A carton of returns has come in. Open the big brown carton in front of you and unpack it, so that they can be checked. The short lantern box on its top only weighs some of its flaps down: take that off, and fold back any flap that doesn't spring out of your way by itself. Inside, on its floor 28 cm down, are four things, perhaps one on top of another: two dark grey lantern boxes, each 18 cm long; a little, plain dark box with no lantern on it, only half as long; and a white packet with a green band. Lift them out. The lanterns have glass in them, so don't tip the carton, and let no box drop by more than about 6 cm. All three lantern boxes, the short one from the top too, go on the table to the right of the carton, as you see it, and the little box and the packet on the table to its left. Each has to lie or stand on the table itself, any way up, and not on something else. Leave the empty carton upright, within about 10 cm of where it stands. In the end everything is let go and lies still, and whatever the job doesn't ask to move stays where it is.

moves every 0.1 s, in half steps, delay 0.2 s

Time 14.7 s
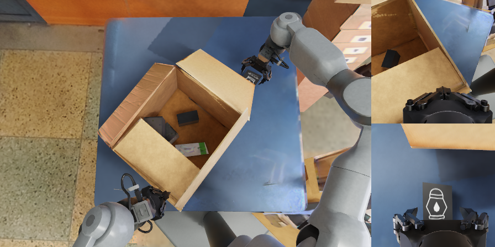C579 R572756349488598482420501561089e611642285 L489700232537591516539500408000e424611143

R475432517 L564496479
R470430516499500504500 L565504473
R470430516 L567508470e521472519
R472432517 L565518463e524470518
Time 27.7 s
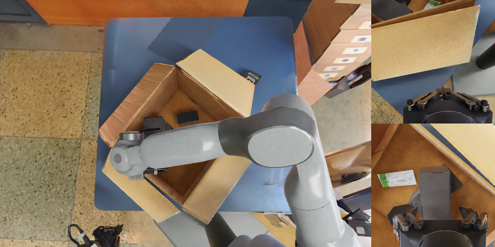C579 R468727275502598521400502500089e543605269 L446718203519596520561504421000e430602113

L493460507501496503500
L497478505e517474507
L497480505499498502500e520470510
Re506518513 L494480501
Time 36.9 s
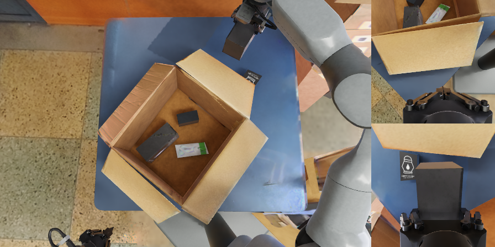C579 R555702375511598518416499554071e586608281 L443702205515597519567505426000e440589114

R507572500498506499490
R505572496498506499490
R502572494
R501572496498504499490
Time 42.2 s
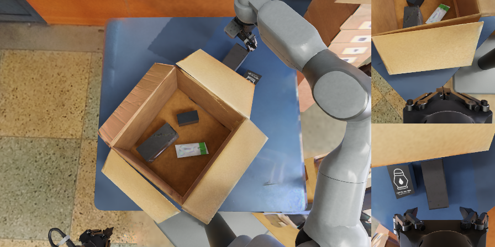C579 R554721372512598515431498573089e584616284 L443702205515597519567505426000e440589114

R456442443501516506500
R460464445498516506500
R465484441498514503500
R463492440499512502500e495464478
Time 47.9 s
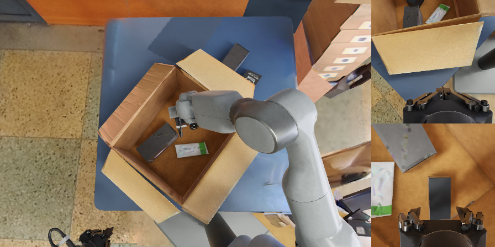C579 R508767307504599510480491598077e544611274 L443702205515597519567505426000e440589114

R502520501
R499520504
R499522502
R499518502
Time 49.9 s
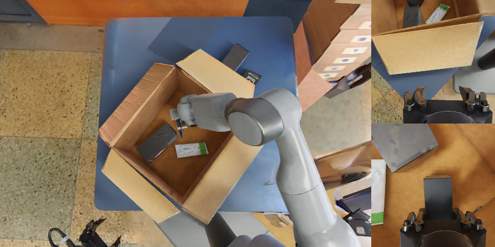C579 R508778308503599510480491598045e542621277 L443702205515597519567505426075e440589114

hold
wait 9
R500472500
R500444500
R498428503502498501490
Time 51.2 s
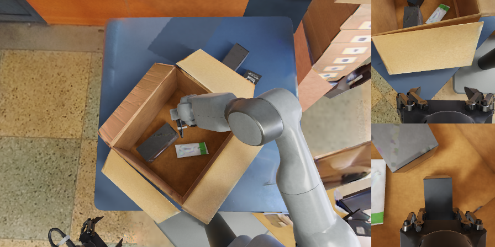C579 R508777308503600509480491598045e543620277 L443702205515597519567505426088e441589114

R496428502501496503490 Le512486508
R498430499501494503490 Le514484512
R497430501501494503490
R497430498499494502490
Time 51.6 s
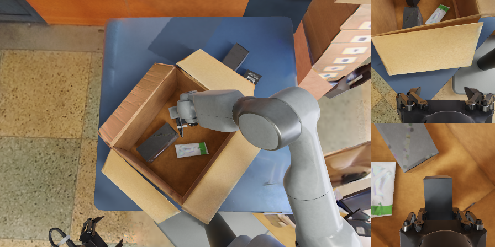C579 R507764307502600509478492597045e546610274 L443702205515597519567504426088e441588114

R496430499501494503490
R495430497501494503490 L510490521502500497500
R496430495499494504490 L522480543505502492500
R495430497499494504490 L526474555507504490500
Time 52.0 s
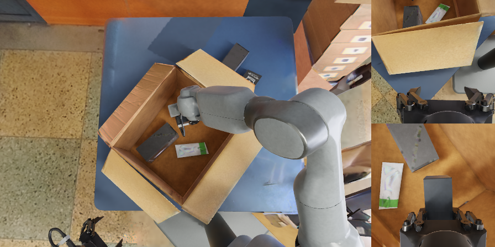C579 R506751305500600508473492596045e551600270 L443702206515597520567504426088e442587115

R493430496501494503490 L526474555507504490500
R492432495501492503490 L525474557507504490500
R491432492499490504490 L526474555508504488500
R489432491499490504490e539466477 L526476555508504488500
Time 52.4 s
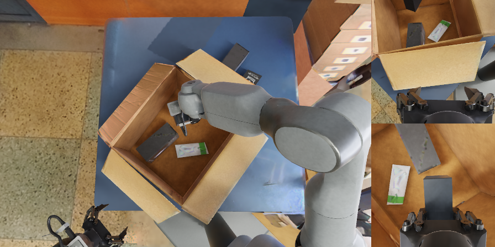C579 R505737303498600507469493595045e557592265 L449696216523594524566503425088e440587121

R489432491499490504490 L528478556507504490500
R485432486498490506490 L527478558507504490500
R485432486501490506490 L527478558508504488500e480518530
R483434482501490506490 L527480558507504490500e479520532
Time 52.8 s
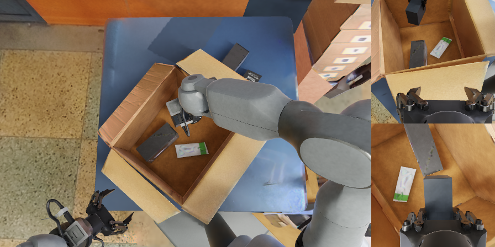C579 R504724301495600506462493592045e563585260 L454692228531591528565502424088e439589127

R480436475498488506490 L528480559505502492500
R478440471498486506490 L530482560505502492500
R476442470498486506490 L530484560505504492500
R472448463499488504490e526486486 L528486559506504494500
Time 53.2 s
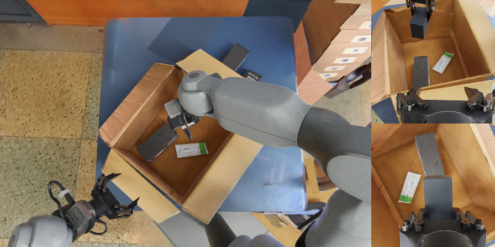C579 R501712296491600504455493589045e568579255 L460687240538587532563501422088e436591134

R470454459499490504490e524490489 L528486559506502494500e490518541
R478474471499494504490 L516492537503502495500e489518524
R482482476501494503490 L517494533503502495500
R482484469499492502490 L521492538503502495500
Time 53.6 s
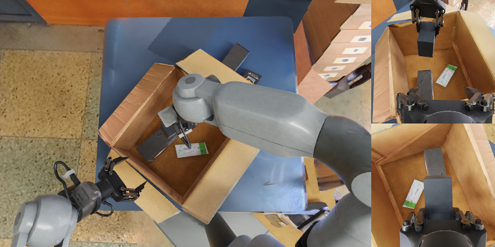C579 R496702289488599502448492585045e572576251 L465684251542584534562501421088e435594143

R479482467498492503490 L523492539503502495500
R487490480 L511496524
R489494483499496502490 L510498518
R488494482 L511496519502502497500
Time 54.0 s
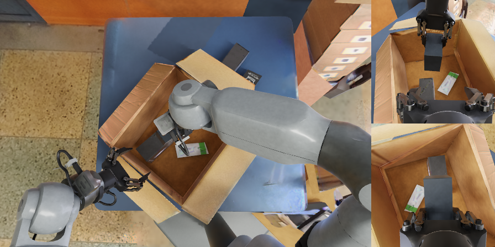C579 R493699284487599501445492583045e572575250 L468683257545582535561500421088e434595147

R487492480499496502490 L513496520e495512516
R491494485e507502504 L511498517
R492496487499498502490e508502505 L512498515502502497500
R492496487499496502490 L510498514
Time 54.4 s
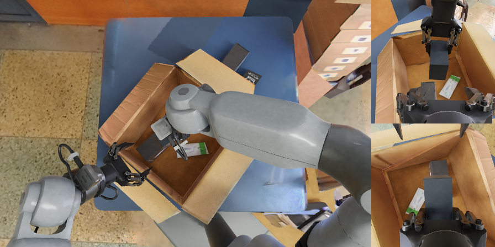C579 R491698281486599500443492582045e572575249 L469682261546581536561500421088e434596150

R493498486 L510498514
R493498486 L511498512
R495498492 L507500507
L505500503
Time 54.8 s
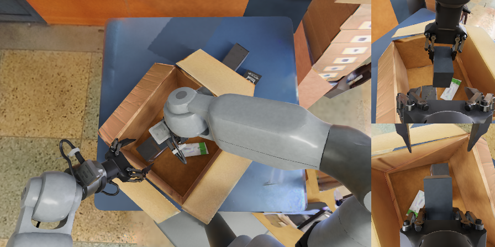C579 R489698278485599499442492581045e573575249 L470682263547580537561501421088e434597152

L504500501
L506502499
L506502499
L504502501
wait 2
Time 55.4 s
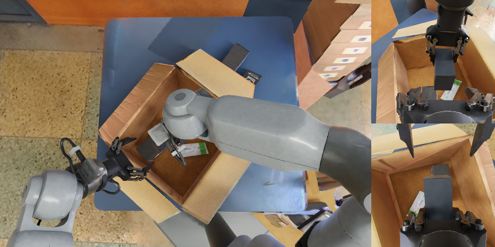C579 R489698278485599499441492581045e573575249 L471682264547580537561501421088e434597153

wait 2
L516514505504500501500
L531528511509498501500
L538536511506500502500
L531532511
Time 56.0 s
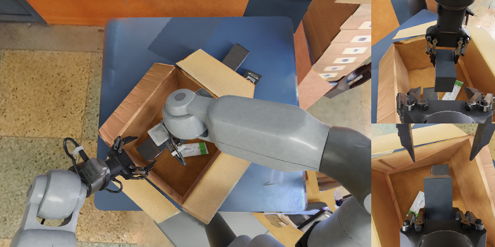C579 R489698278485599500441492581045e573575249 L473684265547580539561503421088e434598153

L523526513503500499500
L512514508e491514506
L510512507
L508512510
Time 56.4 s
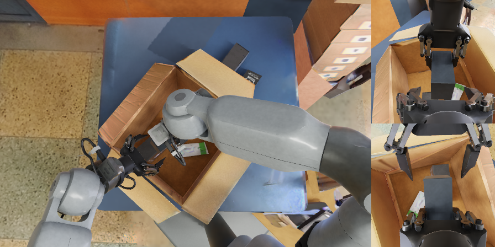C579 R489698278485599500441492581045e573575249 L478690268546579541561505421088e433600156

L507514507
L507510507
L507510507
L508510510
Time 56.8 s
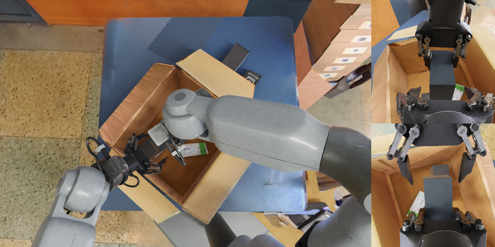C579 R489698278485599500441492581045e573575249 L480693269546579541561505421089e433602158

L508510510
L505504508
hold
L498498503
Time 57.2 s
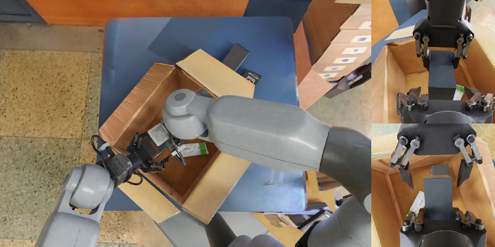C579 R489698278485599500441492581045e573575249 L481695270547579541561505421089e433602160

L498498503
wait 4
L500500500500500500460
L500500500500500500460
L500500500500500500460
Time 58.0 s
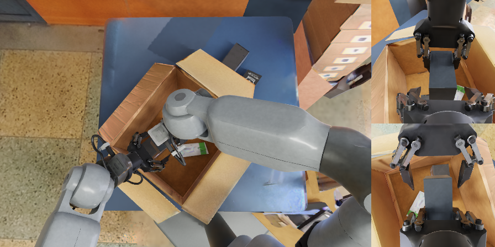C579 R489698278485599500441492581045e573575249 L481695270546578541561505421083e433603160

L500500500500500500460
L501500498500500500460
R499500502502498501460 L502500497500500500460
R499500502502498501460 L502500497500500500460
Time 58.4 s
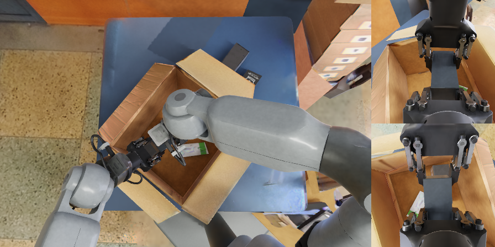C579 R489698277485599499441492581043e573575249 L481695271546578541561506421043e433603160

R499500502500500500460 L501500498498500499460
hold
hold
hold
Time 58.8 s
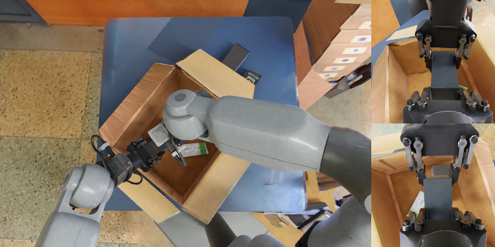C579 R489697277485599499441492580043e573575249 L481695270546578542561506421043e433603160

hold
R499500502500500500540 L503498499
R499500502500500500540
R500500500500500500540 L502496501
R503502495498500499523 L498494503
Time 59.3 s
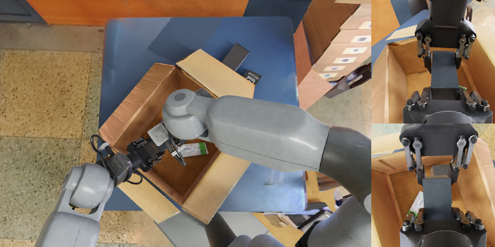C579 R489697278485599500441491580057e573575249 L481695270547579541562504421043e433603160

R503502495498500499509 L477496485
R503502495 L457498467
L442500457
L445496457
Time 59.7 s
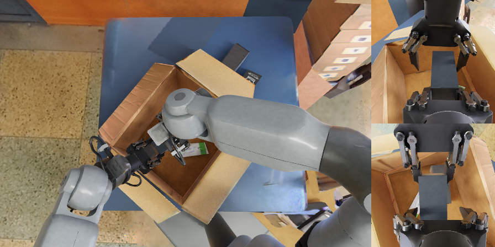C579 R488697278485599500441491580088e573575249 L479694268547579540561504421043e432603157

L446496455e476518441
L444498454e475522440
L449502454
L450504453503500499490
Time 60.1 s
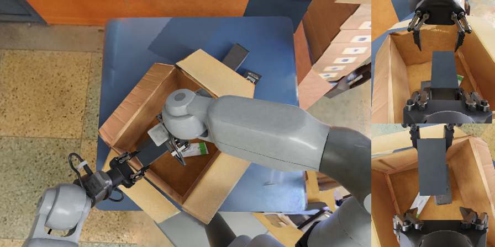C579 R489697278485599500441492580089e573575249 L468694258546579540561505421043e428604146

L450506453504500498490
L448508452e481530442
L448510452502498497490e482534443
L451508454
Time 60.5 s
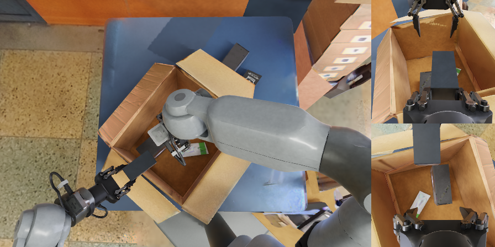C579 R489698278485599499441492580089e573575249 L458695248548578541561505421043e425608135

L450510453501498496490
L450508453
R500498500 L444508454
R500496500 L444506454504498498490e493538448
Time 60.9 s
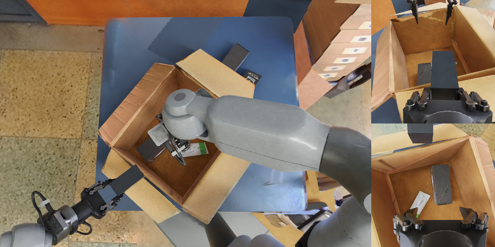C579 R489698278485599499441492580089e573575249 L449697238550576541561503421043e422613124

R499494502 L444508454e493542448
R499492502 L446508455502498497490
R522502503499514502500 L450512456502498497490
R547512502496528499500 L444520454502496497490
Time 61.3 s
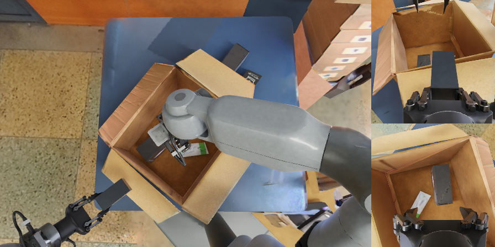C579 R489697277485599499441492580089e573575249 L439699227552575542561503421043e421619114

R563518498494534498500 L449528454
R562518500494536498500 L451534458502498497490
R560520496494536498500e515482469 L456544462e495540478
R556524498494536498500e502478461 L456552464501498496490e495540482
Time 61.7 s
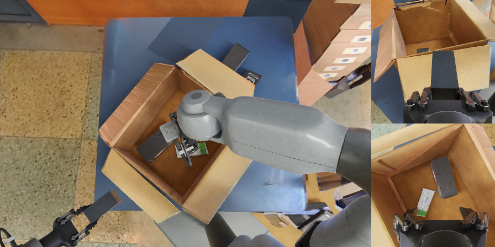C579 R498700277486599499458495591089e579574248 L430703218553573543561503421043e421624107

R554528502495536497500 L467554474
R548534500495536497500 L469560478
R539546495498524496500e479494489 L476566482
R533554493499512494500e466498494 L481570485501496498490
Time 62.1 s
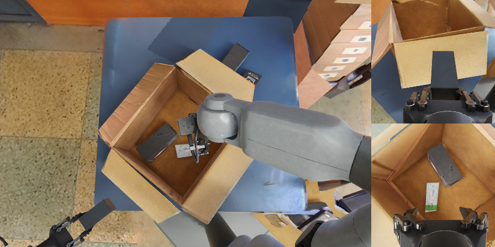C579 R508705276486599498484500599089e580572244 L423713211556571543560501420043e420631105

R526564493500504493500 L487572491
R513568492500500493500 L492574495
R505570489500498493500 L495574497501500498490e490534520
R497570486499496494500 L495574497e490538520
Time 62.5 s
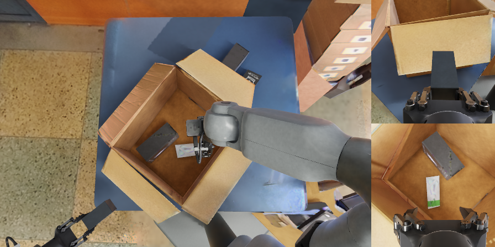C579 R513716275488599499493500600089e575573245 L421727209556570545561501421043e419635107

R495570485499498494500 L493572500
R494570487499498494500 L494570501500498500490
R495570490e460542546 L496570502
R497572493501498496500e464546548 L498572503499498497490
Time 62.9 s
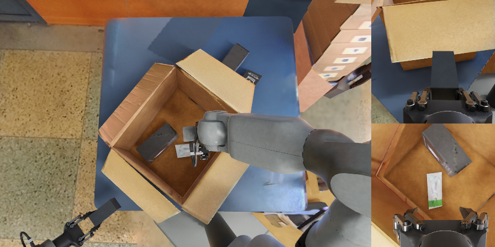C579 R513729274492600499492500600089e566578252 L421741209557569545561501421043e417641112

R498572492499498494500 L503572509
R497570491 L505572515e495544530
R499570494501498496500 L512566522e497544527
R502570494502498494500e470556542 L514562526
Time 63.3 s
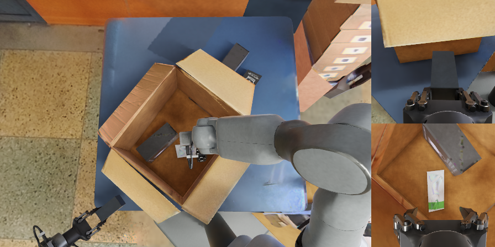C579 R512743273495600500491500600089e558586260 L422756210558568545561500421043e415647119

R500544493e490540534 L508536517
R498538492 L506530513
R497540501499498497500 L506534520
R501544498 L511536519
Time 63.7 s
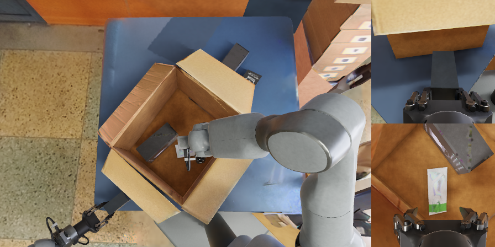C579 R512754272498600500490499600089e552595266 L425766214558568545562500421043e415654125

R499526497e493526517 L502520511
R499522497e501522517 L497518508
R496522499 L497520508
R498522499 L500522507e502522501
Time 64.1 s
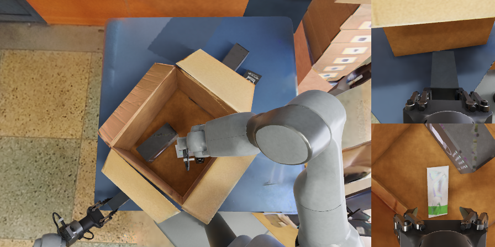C579 R513761272499600500489500599089e549600269 L427772217558568545561500421043e415657129

R497518501 L498518506e502522497
R497516501 L497514505
R497516501 L496514502
R497516501 L497514505
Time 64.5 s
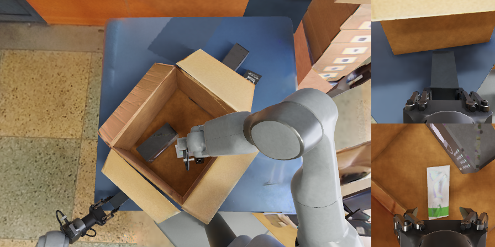C579 R513764272500600500490500599089e549603271 L428775218558568545562500421043e415661130

R497514501 L498514506
R497508501e505512510 L497508505
R496504499e506508509 L496502502
L495500504
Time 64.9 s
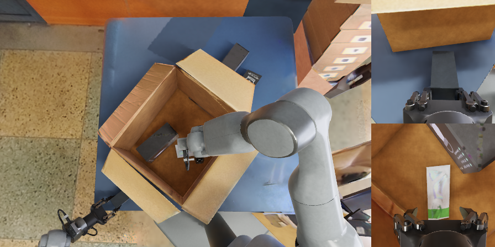C579 R513767272500600500489500599089e548605272 L428778218558568545561499421043e415663131

L495500504
L495500504
L496500502
hold
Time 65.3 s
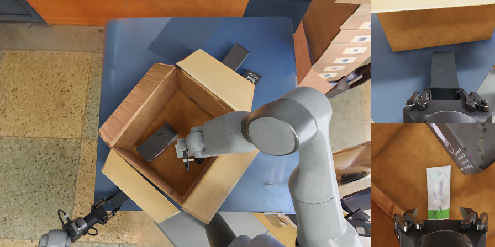C579 R512767272499600500489500599089e548606273 L428778218558568545562500421043e415663132

hold
hold
R500520500 L498500499500500500540
R502540501 L498498499500500500540
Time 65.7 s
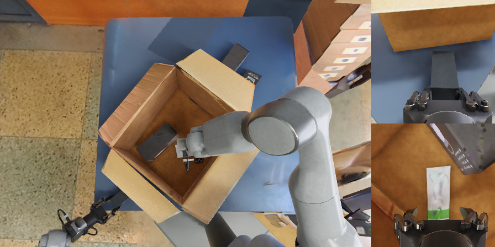C579 R512767272499600500489500599089e548607273 L428778218558568545562500421043e415663132

R501552498 L498496499500500500540
R501556498 L498494499500500500523
R501558498e492558523 L493472493500500500509
R499558497e496560524 L485450486
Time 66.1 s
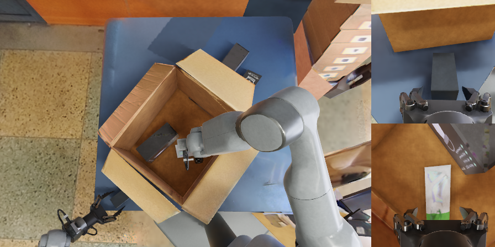C579 R512775272499600500490500599089e546613275 L428778219558568546562500421083e415662131

R501534496 L477442477
R502512497 L474446471e501480451
L484470480e502494468
L485472486
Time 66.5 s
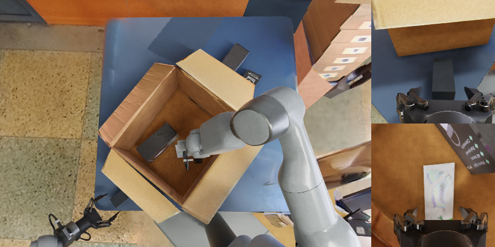C579 R512784272499600500489500599089e544621279 L424769215558568545562500421089e415658126

L487468480
L479468481
L490482489
L494484491
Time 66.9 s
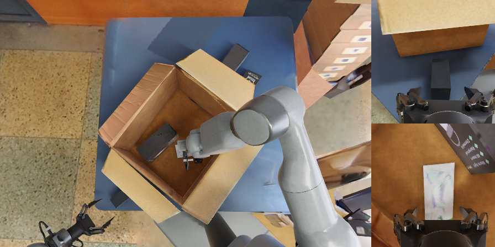C579 R512784272499600500489500599089e545621279 L420762211557568546562500421089e415656120

L493484488
L490484489
L492486490
L494486491
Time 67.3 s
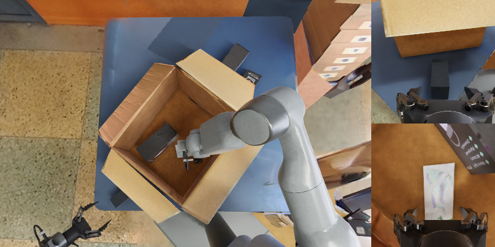C579 R512784272499600500489500599089e545621279 L418759209557568546562501421089e416654118

L493488493
L494488491
L493488493
L496492495
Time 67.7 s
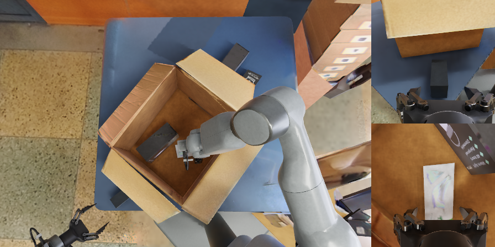C579 R512784272499600500489500599089e545621279 L417757208558568545562500421089e416653116

hold
hold
hold
R500500500501500498460 L511474505499502502500
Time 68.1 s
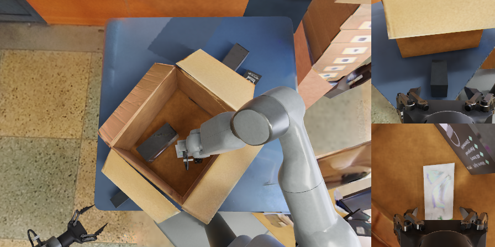C579 R512784272499600500489500599089e545621279 L416756207557568546562501421089e416652115

R500500500501500498460 L523448513497504505500
R498500499500500500460 L530436520498506506500
R501500498500500500460 L533436519499508504500
R501498498500500500460 L531436518498506503500
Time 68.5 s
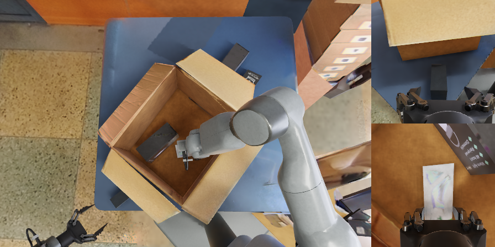C579 R512783272499600500489499599055e544621278 L418749208556570544561501421089e416649113

R500496500500500500460 L528436519498506503500
R502498501500500500460 L530436517499506504500e504490486
R502498501500500500460 L530438517498506506500e504492486
R502472501 L532436521499506504500
